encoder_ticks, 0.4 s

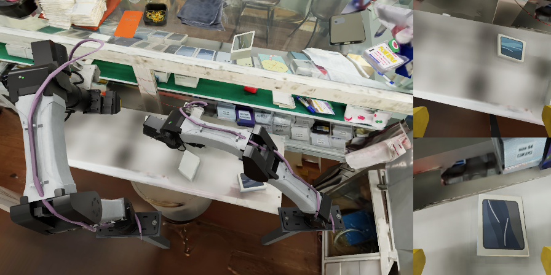R joints 64 143 133 -75 45 91, 318 89 118, 66 -26 -71, -44 -89 -9, 92. L joints 12 77 97 -83 6 12, 277 351 320, 46 -1 -89, -3 -100 0, 94. Camera -141 41 849, 50 0 -87, -3 -100 -1
2781,3680,3561,1190,2555,3088,92,2183,2923,3147,1109,2115,2188,94

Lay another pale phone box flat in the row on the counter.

2784,3705,3523,1206,2554,3099,93,2183,2923,3147,1109,2115,2188,94
